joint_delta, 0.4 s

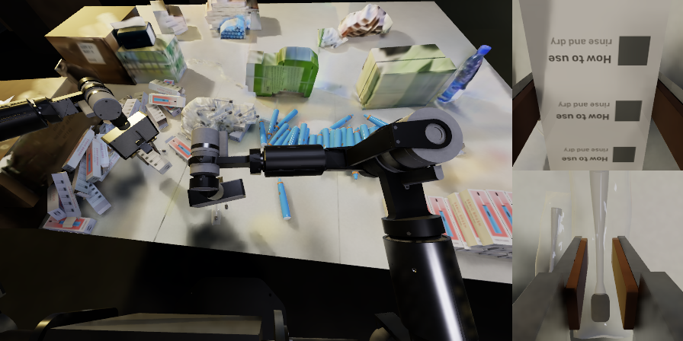R joints 22 96 4 -85 93 89 80, 471 -38 85, 32 8 -95, 23 -97 0, 13. L joints -44 82 39 -75 -141 78 79, 632 254 103, 0 0 -100, -82 57 0, 49. Torso joints 320. Base. Head 0 46. Camera 208 -177 686, 52 5 -85, 2 -100 -5

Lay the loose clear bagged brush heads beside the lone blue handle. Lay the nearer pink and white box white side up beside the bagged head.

R500326443331506466546487 L500500500500500500500498 B500500499
